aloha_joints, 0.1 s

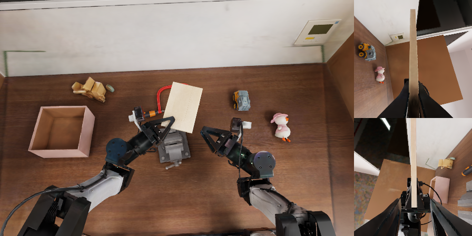R joints 1 82 19 73 -50 88, 328 -114 239, 61 78 12, 20 -1 -98, 40. L joints -24 97 36 70 32 -85, 368 -11 247, 56 -82 14, -21 2 98, 9. Camera 73 -21 868, 44 -1 -90, -5 -100 -1
[-0.425, 1.701, 0.637, 1.224, 0.552, -1.487, 0.09, 0.020, 1.437, 0.338, 1.281, -0.877, 1.536, 0.40]

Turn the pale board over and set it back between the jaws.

[-0.428, 1.703, 0.630, 1.222, 0.556, -1.481, 0.00, 0.020, 1.437, 0.338, 1.281, -0.877, 1.536, 0.41]
